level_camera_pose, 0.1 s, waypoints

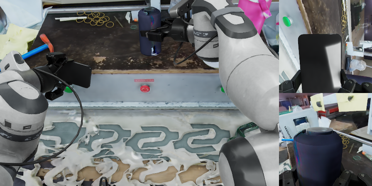R -14 578 742, -82 28 49, 55 18 82, 72. L -275 591 562, 34 57 75, 23 -82 52, 74. Camera 1031, -6 79 61, 100 8 0
R497645436418528549555518582072 L431648390534557575523418552074

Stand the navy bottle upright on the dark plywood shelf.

R492648457413520545546502589032 L431647391533558575523418553034
